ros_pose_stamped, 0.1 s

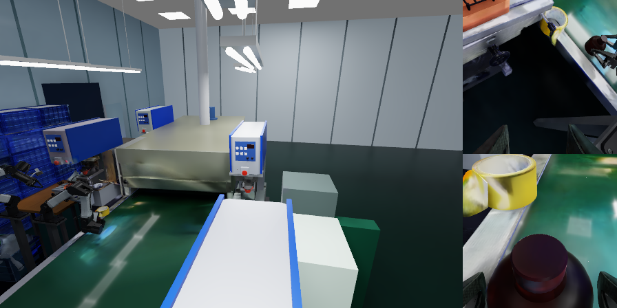R 202 -369 40, 90 25 -34, 27 -96 0, 82. L 159 54 334, 43 -55 -72, -56 -78 27, 42. Camera -1129 -1723 1119, 93 19 -31, 20 -98 0
right_pose: {position: {x: 0.2018, y: -0.3691, z: 0.0404}, orientation: {x: -0.812, y: -0.111, z: -0.568, w: 0.078}}
right_gripper: {position: 0.0817}
left_pose: {position: {x: 0.1591, y: 0.0537, z: 0.3337}, orientation: {x: 0.896, y: -0.238, z: 0.299, w: 0.228}}
left_gripper: {position: 0.0420}

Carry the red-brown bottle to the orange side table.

right_pose: {position: {x: 0.2024, y: -0.3658, z: 0.0395}, orientation: {x: -0.770, y: -0.093, z: -0.626, w: 0.076}}
right_gripper: {position: 0.0825}
left_pose: {position: {x: 0.1593, y: 0.0537, z: 0.3340}, orientation: {x: 0.896, y: -0.238, z: 0.299, w: 0.228}}
